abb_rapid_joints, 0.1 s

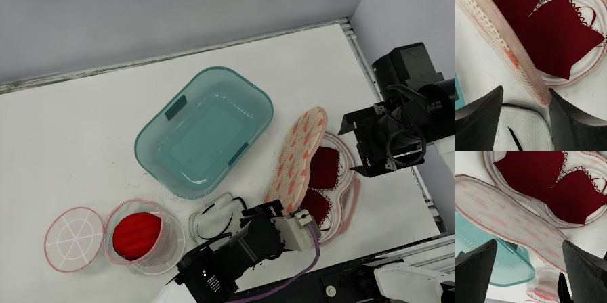R joints 1 86 94 -90 7 90, 272 -289 242, 14 -14 -98, -99 -1 -14, 71. L joints -68 96 62 0 0 18, 193 -119 135, 33 -75 -57, -94 -21 -27, 52. Camera 141 -3 792, 32 -8 -94, -25 -97 0
T_ROB_R: MoveAbsJ [0.8,86.4,94.3,-90.5,7.0,89.7], vmax, fine, tool0;
T_ROB_R: g_MoveTo 70.6;
T_ROB_L: MoveAbsJ [-68.1,95.6,61.5,0.1,-0.2,17.8], vmax, fine, tool0;
T_ROB_L: g_MoveTo 51.5;

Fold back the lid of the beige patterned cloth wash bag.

T_ROB_R: MoveAbsJ [3.6,85.8,80.7,-84.0,9.7,95.0], vmax, fine, tool0;
T_ROB_R: g_MoveTo 70.3;
T_ROB_L: MoveAbsJ [-63.1,91.1,59.7,-4.0,0.0,-2.3], vmax, fine, tool0;
T_ROB_L: g_MoveTo 38.4;
